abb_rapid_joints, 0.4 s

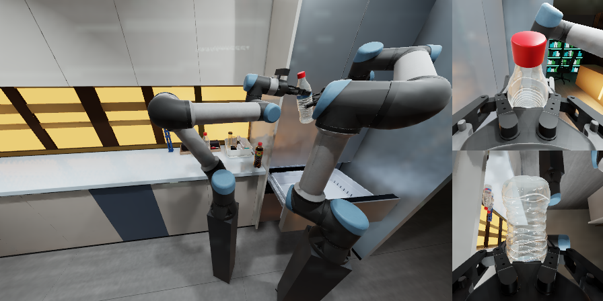R joints -199 -90 71 -16 -48 24, 362 -55 540, -37 83 -42, -91 -41 -2, 58. L joints -229 -117 120 -173 -104 2, 352 -38 597, 45 -88 -16, -89 -46 0, 57. Camera -460 52 666, 81 32 -49, 37 -93 0
T_ROB_R: MoveAbsJ [-198.5,-89.6,70.9,-16.1,-47.9,23.9], vmax, fine, tool0;
T_ROB_R: g_MoveTo 57.6;
T_ROB_L: MoveAbsJ [-228.6,-117.5,119.7,-173.2,-104.1,2.2], vmax, fine, tool0;
T_ROB_L: g_MoveTo 56.6;

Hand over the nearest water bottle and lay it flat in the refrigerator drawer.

T_ROB_R: MoveAbsJ [-198.4,-89.8,70.8,-16.0,-47.9,23.8], vmax, fine, tool0;
T_ROB_R: g_MoveTo 16.5;
T_ROB_L: MoveAbsJ [-228.6,-117.5,119.7,-173.2,-104.2,2.2], vmax, fine, tool0;
T_ROB_L: g_MoveTo 16.5;
